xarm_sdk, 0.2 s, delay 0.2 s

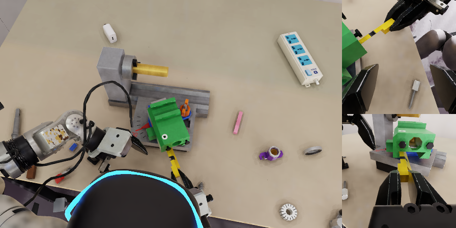R 214 -2 78, 79 60 -9, 61 -79 1, 12. L 205 90 94, -10 -78 -61, -99 12 2, 70. Camera 46 -38 710, 44 13 -89, 28 -96 0
right.set_servo_cartesian([214.3, -2.2, 78.4, 174.7, -84.5, 42.6])
right.set_gripper_position(124)
left.set_servo_cartesian([205.2, 89.6, 94.0, 178.3, -52.3, -95.5])
left.set_gripper_position(722)

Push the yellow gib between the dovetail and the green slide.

right.set_servo_cartesian([220.5, 2.8, 78.3, 186.3, -84.5, 31.1])
right.set_gripper_position(0)
left.set_servo_cartesian([205.4, 89.6, 94.0, 178.4, -52.2, -95.6])
left.set_gripper_position(732)
